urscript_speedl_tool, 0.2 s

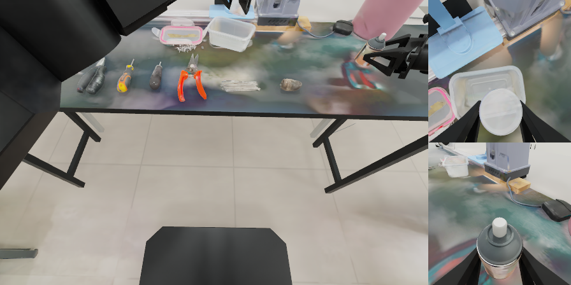R 430 324 461, -72 33 60, 64 -2 77, 42. L 67 255 543, 26 90 36, 85 -4 -52, 44. Base. Camera 363, 1 87 49, 100 -2 0

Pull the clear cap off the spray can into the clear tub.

speedl(in_tool([0.000, -0.002, 0.003, 0.01, 0.01, 0.00]), a=5) # right
rq_move(255) # right
speedl(in_tool([-0.008, -0.023, 0.035, 0.12, -0.09, -0.15]), a=5) # left
rq_move(255) # left
set_base([0.000, 0.000, 0.00])
